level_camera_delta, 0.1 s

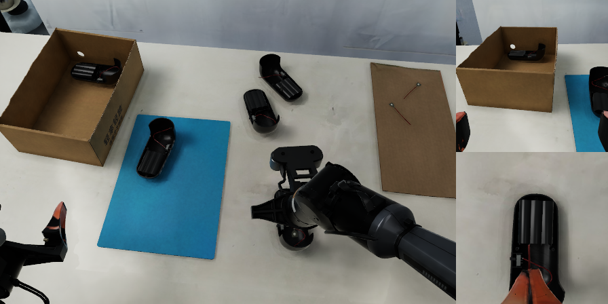R 118 623 253, -2 96 29, 100 0 7, 1. L -319 552 228, 3 24 97, 100 4 -4, 100. Camera 722, 0 85 52, 100 0 0

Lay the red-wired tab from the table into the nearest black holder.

R504504499500499498499 L500500500
